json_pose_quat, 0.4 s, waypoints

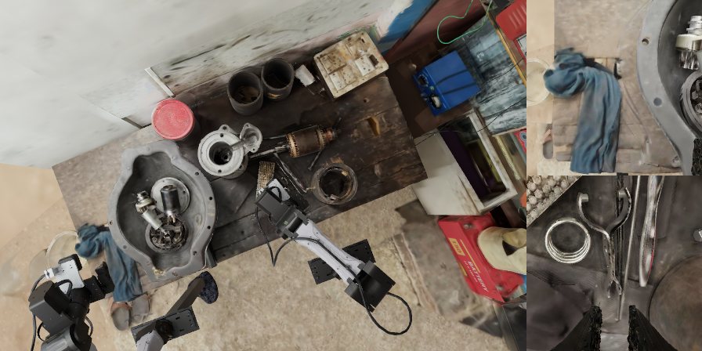R 254 -222 94, 24 -21 -95, 35 -89 29, 18. L 268 347 323, 48 0 -88, -1 -100 -1, 93. Camera 292 -147 1404, 5 -1 -100, -35 -94 0
{"right": {"position": [0.254, -0.222, 0.094], "rotation": [0.129, 0.967, 0.194, 0.101], "gripper": 0.018}, "left": {"position": [0.268, 0.347, 0.323], "rotation": [0.003, -0.969, 0.006, -0.248], "gripper": 0.093}}

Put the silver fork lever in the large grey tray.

{"right": {"position": [0.269, -0.235, 0.018], "rotation": [0.118, 0.967, 0.219, 0.048]}}
